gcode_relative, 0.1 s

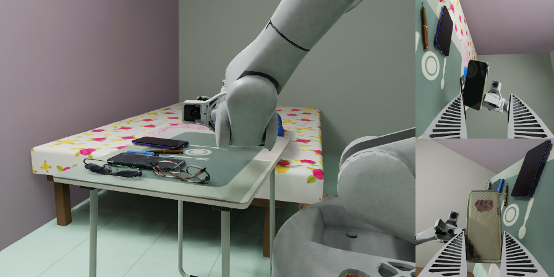R 475 -9 97, 15 94 -30, 31 -34 -89, 66. L 456 113 133, 38 -92 -2, -1 -3 100, 83. Camera 187 941 235, 35 -92 -21, -93 -36 1

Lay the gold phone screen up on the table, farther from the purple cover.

T1 G91 G1 X-1.8 Y2.3 Z3.2 A2.9 B2.0 C-2.1 S55.0
T2 G91 G1 X-0.2 Y-5.8 Z-0.5 A-0.2 B0.1 C-0.2 S83.7
